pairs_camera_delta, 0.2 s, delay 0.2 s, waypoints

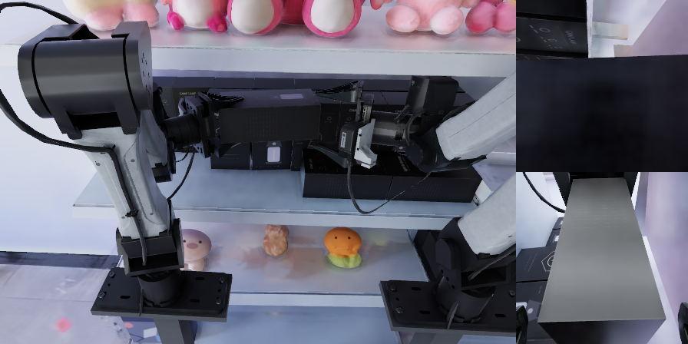R 115 -95 629, -94 -16 30, -2 -86 -51, 98. L -39 -106 655, 88 -30 38, -6 -85 -53, 66. Camera 499, 0 -80 -59

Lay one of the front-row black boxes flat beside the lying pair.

R: position x=-3 y=-4 z=+6 rotation rx=+0.1 ry=+1.0 rz=+0.5 | L: position x=-1 y=+0 z=+0 rotation rx=-0.1 ry=+0.2 rz=+0.1 grip=-16
